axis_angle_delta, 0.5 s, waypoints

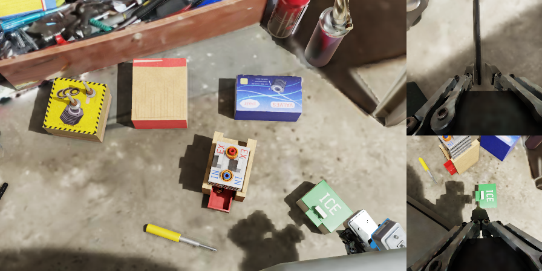R 148 -208 158, 35 23 -91, 55 -83 0, 0. L 154 626 12, 40 -26 -88, -53 -85 1, 27. Camera 110 67 1177, 26 -3 -97, -13 -99 0

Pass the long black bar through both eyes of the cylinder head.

right position: 0.0 0.0 0.0; rotation: 0.39 -0.07 0.92 0.5
left position: 0.4 -0.1 -0.4; rotation: 0.51 -0.21 -0.84 0.8; gripper: 0.0
